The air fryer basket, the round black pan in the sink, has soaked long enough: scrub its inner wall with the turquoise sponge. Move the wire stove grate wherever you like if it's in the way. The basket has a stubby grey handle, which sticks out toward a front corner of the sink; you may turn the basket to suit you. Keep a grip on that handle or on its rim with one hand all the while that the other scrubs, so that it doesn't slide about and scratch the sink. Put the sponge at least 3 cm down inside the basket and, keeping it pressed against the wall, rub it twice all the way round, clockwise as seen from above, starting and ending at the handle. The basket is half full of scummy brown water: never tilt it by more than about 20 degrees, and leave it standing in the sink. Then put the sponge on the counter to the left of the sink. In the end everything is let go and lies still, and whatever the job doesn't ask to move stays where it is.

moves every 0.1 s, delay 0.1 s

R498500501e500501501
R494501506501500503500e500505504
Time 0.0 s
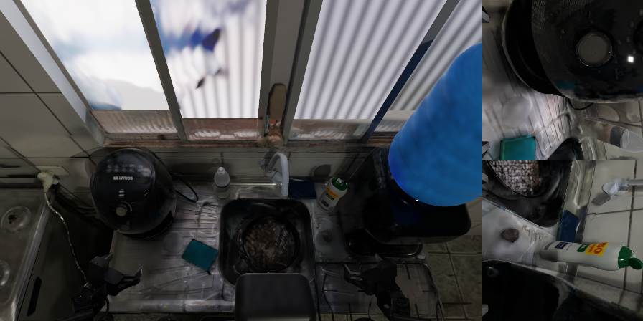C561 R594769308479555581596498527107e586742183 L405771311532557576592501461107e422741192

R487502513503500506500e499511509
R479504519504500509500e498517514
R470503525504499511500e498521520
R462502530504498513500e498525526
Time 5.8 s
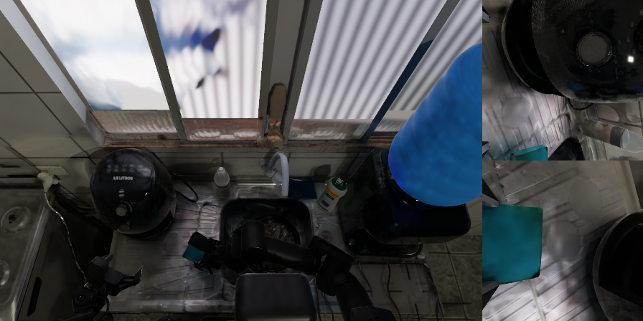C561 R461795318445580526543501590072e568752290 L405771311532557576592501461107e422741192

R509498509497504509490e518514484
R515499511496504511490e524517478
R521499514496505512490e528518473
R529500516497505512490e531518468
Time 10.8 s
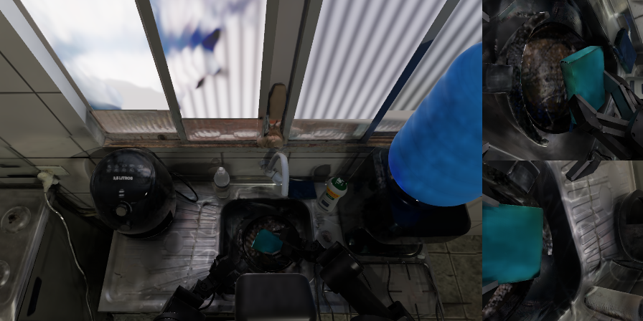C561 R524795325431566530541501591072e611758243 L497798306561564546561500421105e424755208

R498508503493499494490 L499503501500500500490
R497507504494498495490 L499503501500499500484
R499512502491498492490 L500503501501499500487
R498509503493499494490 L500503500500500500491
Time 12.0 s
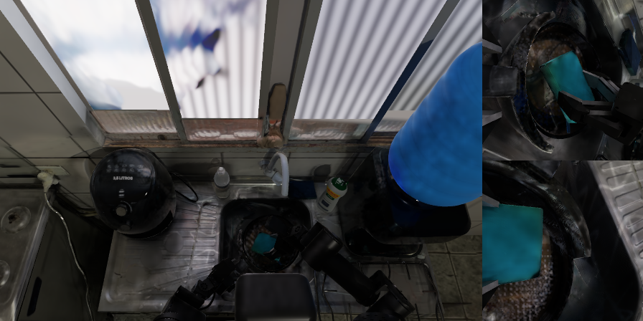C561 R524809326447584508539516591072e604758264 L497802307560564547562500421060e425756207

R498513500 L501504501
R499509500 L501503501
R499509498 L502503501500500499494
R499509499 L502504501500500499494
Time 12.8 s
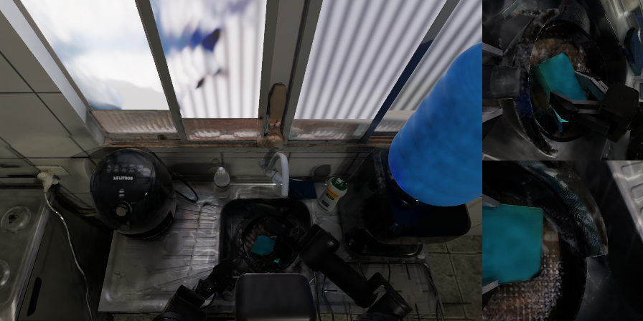C561 R524816326447585507539517590072e603759263 L498805308560565547561500421055e426756208

R499507499 L502503501
R499507499 L502503501
R499506499 L501502501
R499506499 L501502501
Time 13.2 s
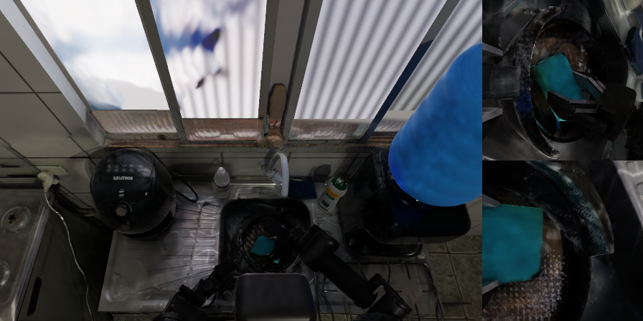C561 R524818326447585507539517590072e603759262 L498807308560565547561500421055e426757209

R499506499 L502502501
R499507499 L502502501
R499507499 L502502501
R499507498 L501503501
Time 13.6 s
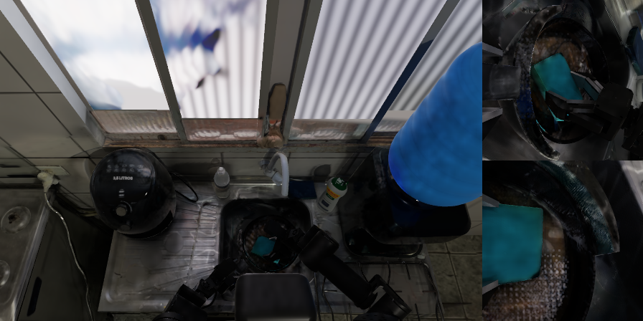C561 R524820326447585507539517590072e603760262 L498807308560565547561500421055e426757209

R499506499 L501503500
R498506499 L501503500
R498505499 L502502500
R499503499 L502501500500499500460
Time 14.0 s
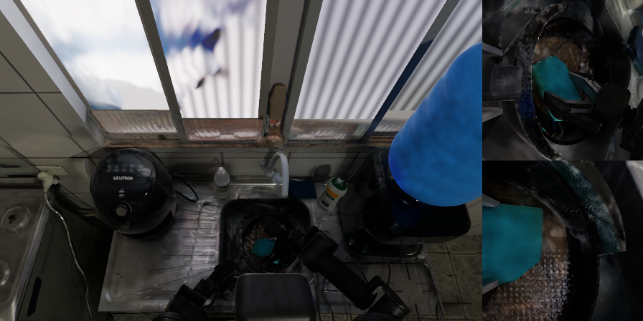C561 R524822326447585507539517590072e602760261 L498809308560565547561500421055e426757209

R499502499 L501499501501499500460
L501499500500500500460
L501500499500500500465
L501500499500500500465
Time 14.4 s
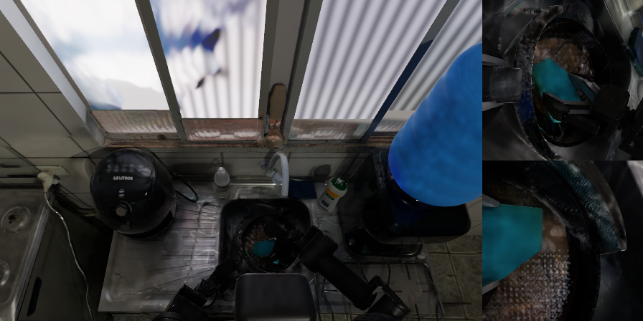C561 R524822326447585507539517590072e602760261 L498809309560565548562500422036e427757209

L501500500500500499465
hold
hold
hold
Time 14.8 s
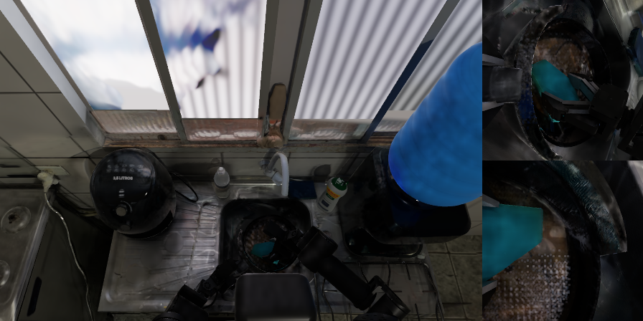C561 R524823326447585507539517590072e602760261 L499809309560564548562500422036e427757209

hold
R494500492
R488500484500499500490
R484500499503493499490
R484500520507488498490
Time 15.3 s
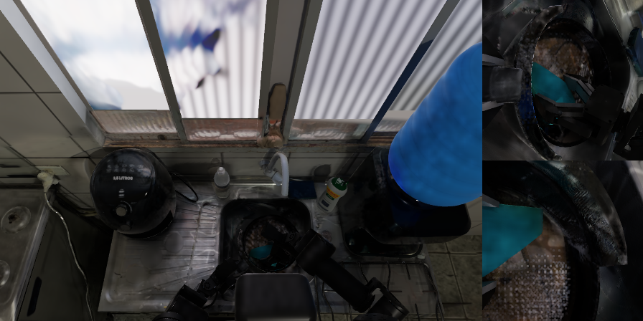C561 R521823324448585507538516591072e601760262 L498809309560564548562500422036e427757209

R484498532508485498490
R485496536509485498490
R490495524506492499490
R494495512507501499490
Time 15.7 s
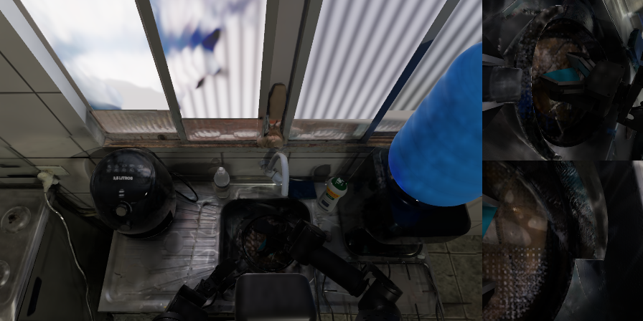C561 R518824334450586506522506597072e599757271 L498809309560564548562500422036e427757209

R496496506511505499490
R506496512512496500490
R517496520511486500490 L501500498
R527496528512484499490 L502500498
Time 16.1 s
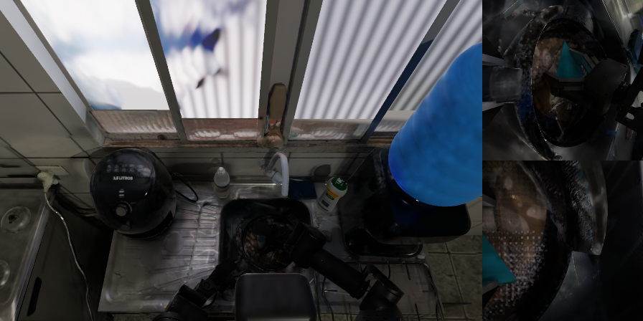C561 R518824338451586516518492598072e601757271 L498809309559564548563501422036e427757209

R532497531512486498490 L501500498
R524498522508492498490
R518498514504506498490
R515497509502517499490
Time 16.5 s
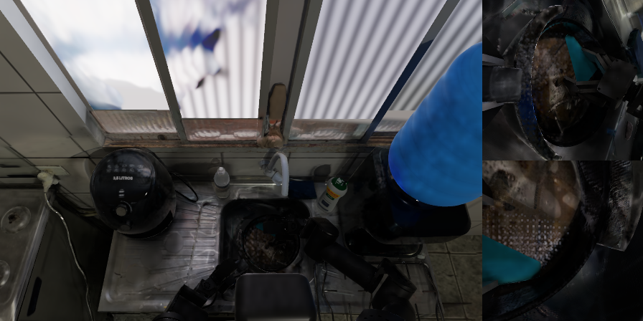C561 R526824344449584517502481598072e607752273 L498809309560564548562501422036e427757209

R516496508502522500490
R517496507502522500490
R517497506502522499490
R516497505502522499490
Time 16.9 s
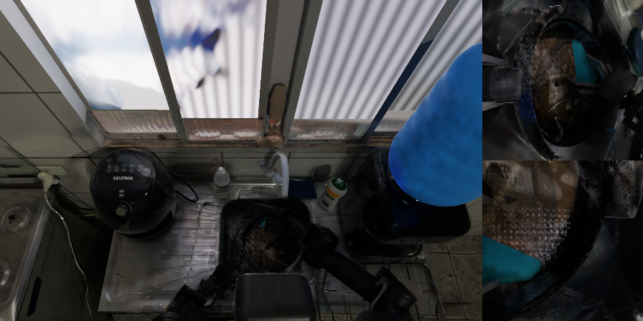C561 R530824344455584530528481594072e607755266 L499809309560564548562500422036e427757209

R518496492498508501490
R521496480495495502490
R521498478494491501490 L498500502
R517500473493489501490 L496500504
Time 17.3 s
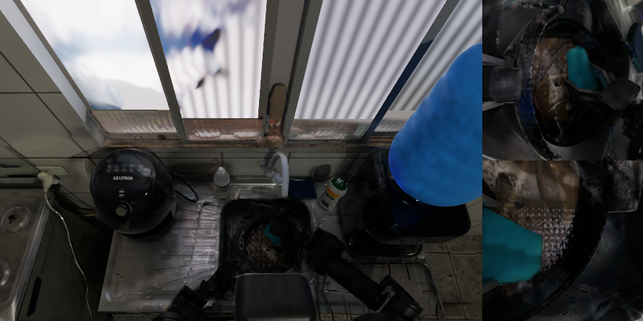C561 R535822338455584529533486593072e611755261 L500809307562564546561499421036e427757208

R516501468492487501490 L496500504
R514502475493491500490 L496500503
R508502487492500500490 L496500503
R504502494490506501490 L497500503
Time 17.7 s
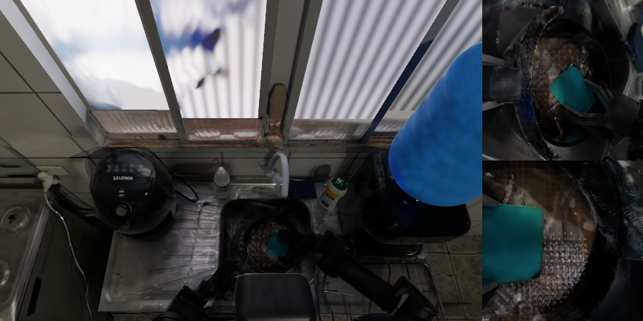C561 R538822328450585514520496598072e617750259 L500809307562564546561499421036e427757208

R495501488489498501490 L497500503
R486501480488488501490 L497500502
R478501475488484501490 L498500502
R474501473488483500490
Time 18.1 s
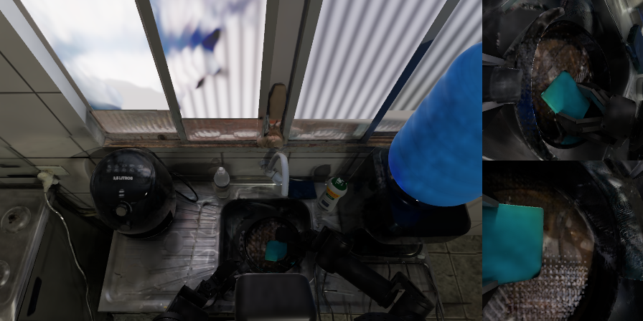C561 R535822322448585497513512598072e615751263 L499809308561564547562499421036e427757208

R484501483493490500490
R489500495498505500490
R491500497499516500490
R487499495498519501490
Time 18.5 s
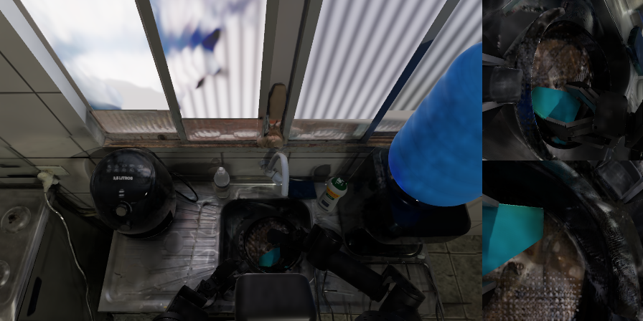C561 R529823319448585490510518598072e611752266 L499809308560564547562499422036e427757208

R486499494498519502490
R486499496498519502490
R487499497498519501490
R483499510502506500490
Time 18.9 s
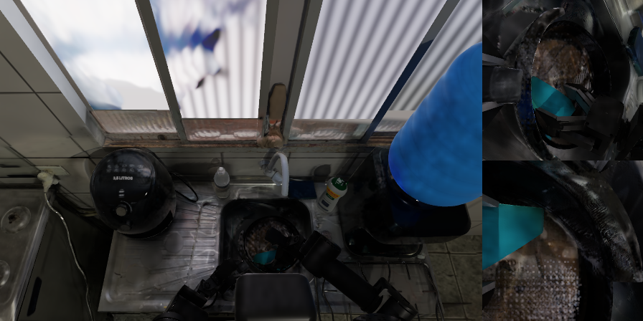C561 R525823319448585504537518591072e606758260 L499809308560564547562500422036e427757209

R479498521505493500490
R481498528507488499490 L502500498
R484497532508487498490 L504500496
R485497535509486498490 L504501496
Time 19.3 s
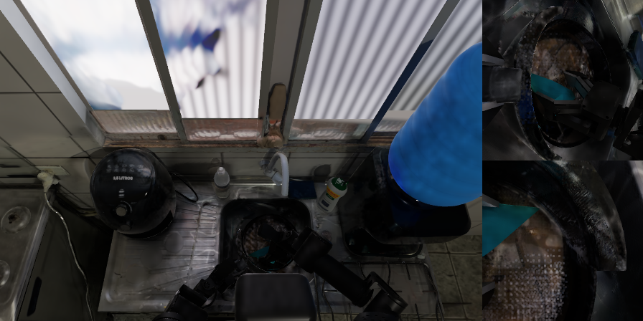C561 R519824327449586506532512594072e601759265 L498809309559564549563501422036e427757209

R488496529508489499490 L503500497
R494496517509498498490 L503500497
R497496509511505498490 L503500497
R507496512511496499490 L503500497
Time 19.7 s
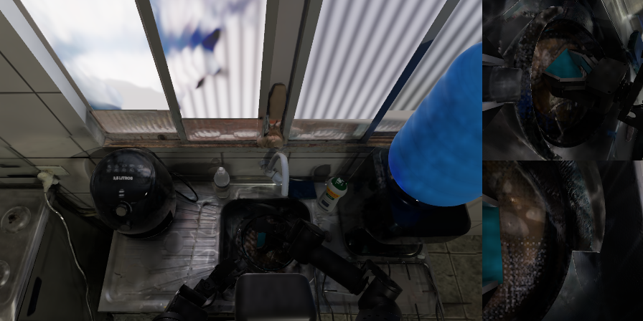C561 R517824337452587513524499597072e600756273 L498809309559564549563501422036e427757209

R517497520511487500490 L503500498
R527497527512485499490 L502500498
R532497531512486498490 L501500498
R525497523508491498490
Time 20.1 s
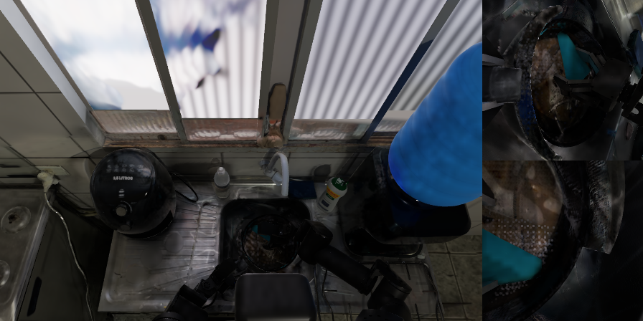C561 R523824342449584516506485599072e605753272 L498809309560564548563501422036e427757209

R519497515504506499490
R515497510502517499490
R516497508502522499490
R516496507502522499490
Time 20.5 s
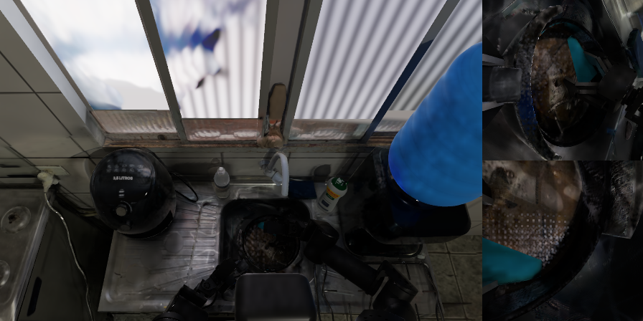C561 R529824344453584525518481597072e608753270 L498809309560564548562500422036e427757209

R516496506502522500490
R516496506502521500490
R519496493499508500490 L498501501
R521496480495495502490 L498501501
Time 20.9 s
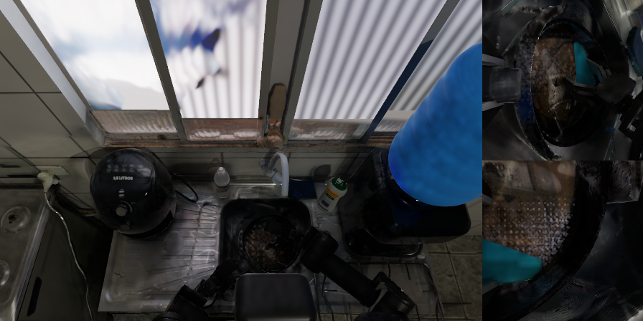C561 R532824343459584534538482591072e607756263 L499809308561564548562500421036e427757209

R520498477494491502490 L497501502
R517500473493490501490 L495500504
R516501468491488501490 L495500504
R513501476493491500490 L496500503
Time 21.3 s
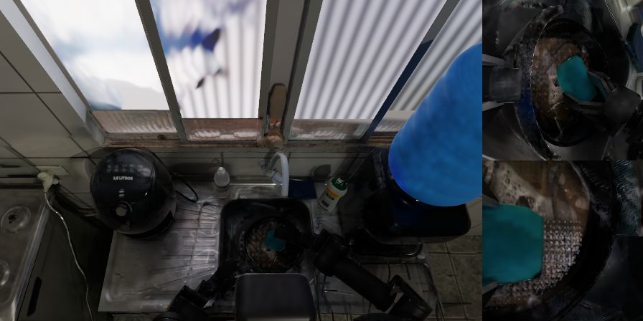C561 R537822332451585520526492596072e615752260 L500809307562564546561499421036e427757208

R507501489493499500490 L496500503
R504501495490505501490 L496500503
R495501488489498501490 L497501503
R486501480489488501490 L498501502
